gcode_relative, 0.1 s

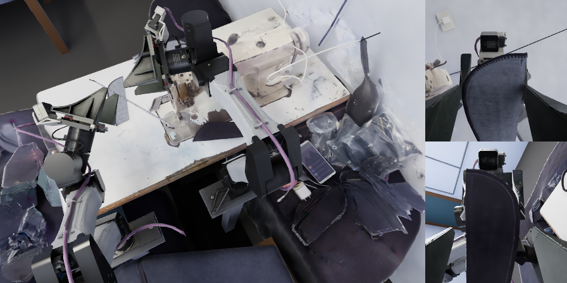R 245 -16 340, 27 96 -7, 40 -18 -90, 87. L 253 51 331, 68 -60 42, -39 18 90, 69. Camera -203 -9 857, 40 -19 -90, -44 -90 -1

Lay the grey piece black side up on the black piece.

T1 G91 G1 X-3.3 Y2.2 Z-1.1 A0.1 B0.2 C-0.2 S87.0
T2 G91 G1 X0.0 Y0.0 Z0.0 A0.0 B0.0 C0.0 S61.5
